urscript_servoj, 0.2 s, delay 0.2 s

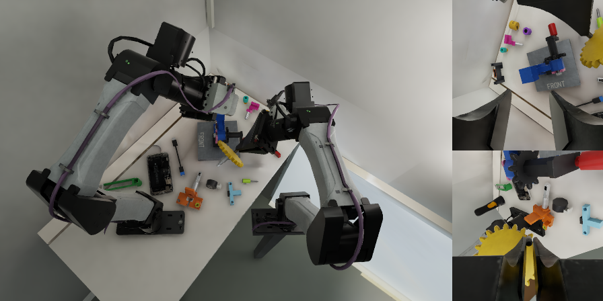R joints 3 58 48 -57 -44 30, 167 -66 178, 24 71 -66, -20 -63 -75, 8. L joints -30 73 88 -71 30 76, 223 13 294, 18 -68 -71, -85 25 -46, 46. Camera -192 -8 837, 47 -2 -88, -2 -100 1
servoj([0.0479, 1.0046, 0.8361, -1.0008, -0.7734, 0.5294]) # right
rq_move(232) # right
servoj([-0.5275, 1.2675, 1.5379, -1.2327, 0.5154, 1.3280]) # left
rq_move(121) # left

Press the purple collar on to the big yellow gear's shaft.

servoj([0.0111, 0.8156, 0.9505, -1.1190, -0.7839, 0.5103]) # right
rq_move(255) # right
servoj([-0.5089, 1.4526, 1.6760, -1.1500, 0.5481, 1.0824]) # left
rq_move(120) # left
